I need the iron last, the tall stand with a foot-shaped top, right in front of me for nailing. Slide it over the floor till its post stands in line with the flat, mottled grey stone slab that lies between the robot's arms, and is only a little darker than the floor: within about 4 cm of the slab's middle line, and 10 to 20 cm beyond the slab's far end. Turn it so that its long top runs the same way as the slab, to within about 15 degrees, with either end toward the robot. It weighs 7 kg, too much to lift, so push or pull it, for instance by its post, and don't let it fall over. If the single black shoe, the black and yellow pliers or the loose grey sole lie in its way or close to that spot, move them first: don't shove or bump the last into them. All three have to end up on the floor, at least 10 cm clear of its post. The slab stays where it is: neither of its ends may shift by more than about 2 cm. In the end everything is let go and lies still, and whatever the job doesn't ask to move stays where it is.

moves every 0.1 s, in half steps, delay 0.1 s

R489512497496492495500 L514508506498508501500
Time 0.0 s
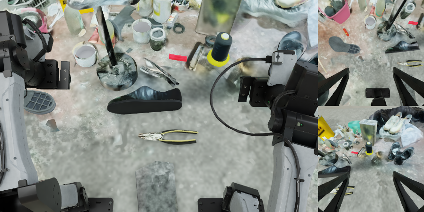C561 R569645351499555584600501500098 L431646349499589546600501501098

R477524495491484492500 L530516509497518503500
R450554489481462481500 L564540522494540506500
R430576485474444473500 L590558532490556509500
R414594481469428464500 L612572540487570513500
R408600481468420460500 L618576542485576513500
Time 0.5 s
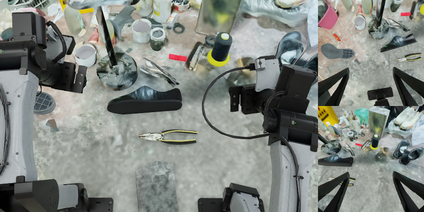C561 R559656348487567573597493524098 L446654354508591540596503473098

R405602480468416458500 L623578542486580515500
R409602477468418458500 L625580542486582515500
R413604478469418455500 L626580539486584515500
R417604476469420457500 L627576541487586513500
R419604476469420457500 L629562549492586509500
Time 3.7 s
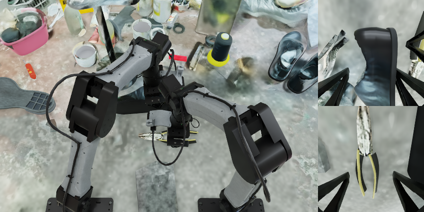C561 R517714339490599501502499600098 L503708374516599501508499400098

R510520484 L496518493
R510518484 L495516491
R510518484 L495516491
R510518484 L493516492
R510518484 L496510495
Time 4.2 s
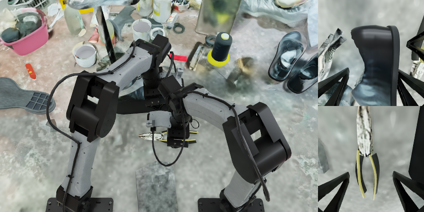C561 R517715339490599501501499600098 L503710373516599500508499400098

R506514487 L497504499
R504508492
R501504497
hold
hold
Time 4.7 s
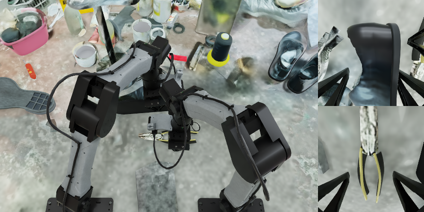C561 R518717338491600500501500600098 L503710373515599499508498400098

hold
R500500500500500500460 L498500501500500500460
R500502500500500500460 L498502501500500500460
R500504500500500500460 L498504501500500500460
R500506500500500500460 L497502509504500501460
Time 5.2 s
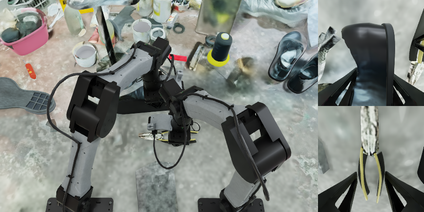C561 R518717337491600500501501600063 L503711372516599498508496400054

R500504500500500500460 L497500509504500501460
R500502500500500500460 L497498509504500501460
R504490499 L494484508504500501460
R508480499500502500490 L492472507504500501460
R530462495500514500490 L469450495
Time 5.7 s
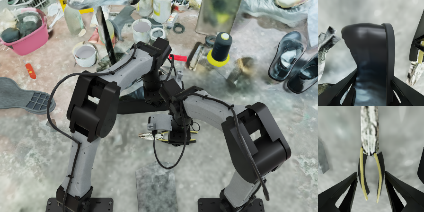C561 R518717337491600500501501600063 L503711372516599498508497400052

R548444493501526502490 L448426483
R568444495505550503490 L406420463
R576450501510570505490 L372422449508500499490
R578468494507586502490 L356430445511502496490
R577478492504596501490 L358440445513506496490
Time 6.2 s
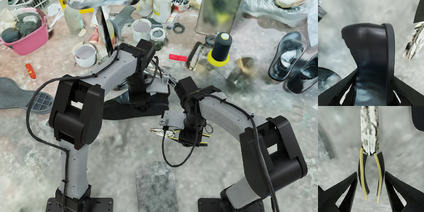C561 R531711335491600501529501596063 L484705362513599494512493401052

R579486491504594501490 L362452443513510496490
R584492492504592501490 L366460442513512496490
R584502492504572501490 L365464440513512496490
R579512491504554501490 L365466440513514496490
R556518499506534500490 L372476440513514496490
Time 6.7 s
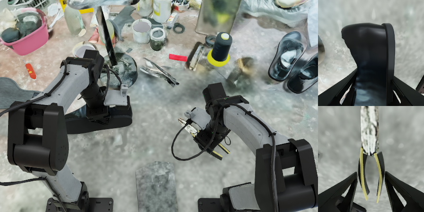C561 R547714330494600503572502569063 L453702348514599497515494401052

R537520503506520500490 L377486439511516496490
R517512507506510500490 L398504444509518495490
R511508507506508500490 L416516454508520498490
R508502504504506499490 L449522472510520497490
R509502501504506499490 L469522487510516499490
